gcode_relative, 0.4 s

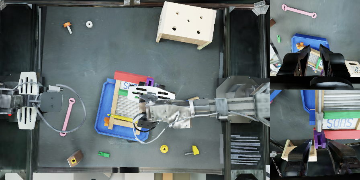R 50 -71 154, 36 -7 -93, 19 98 0, 32. L -7 251 250, 0 -25 -97, 100 0 0, 19. Camera -4 -1 859, 5 -2 -100, 1 -100 2

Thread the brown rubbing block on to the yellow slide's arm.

T1 G91 G1 X-5.0 Y1.2 Z13.4 A0.3 B-0.1 C-0.1 S31.4
T2 G91 G1 X-15.6 Y4.9 Z-20.3 A5.3 B0.2 C-10.5 S52.7
